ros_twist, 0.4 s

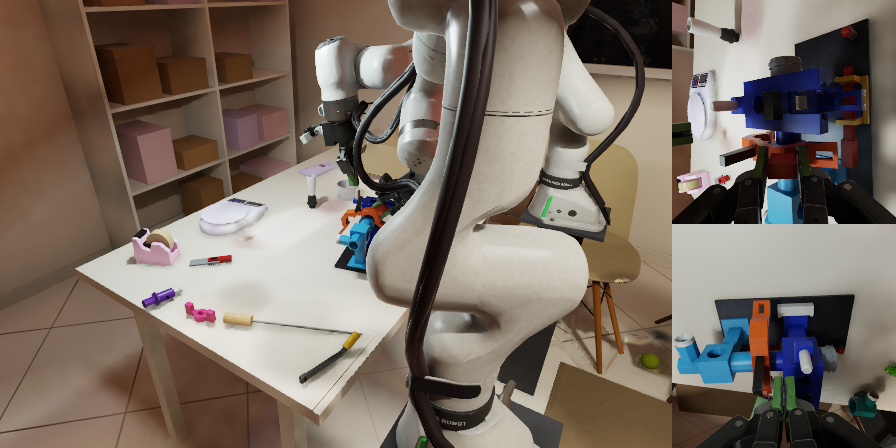R 436 42 205, -17 -5 -98, 24 -97 0, 0. L 345 49 150, 71 -18 -68, -71 -16 -69, 24. Camera -104 936 642, 49 -73 -48, -83 -55 -1

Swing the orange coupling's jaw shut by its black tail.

right_twist: {linear: {x: 0.000, y: 0.000, z: 0.000}, angular: {x: 0.00, y: 0.00, z: 0.00}}
right_gripper: {position: 0.000}
left_twist: {linear: {x: 0.006, y: 0.004, z: -0.016}, angular: {x: 0.00, y: 0.00, z: 0.00}}
left_gripper: {position: 0.000}
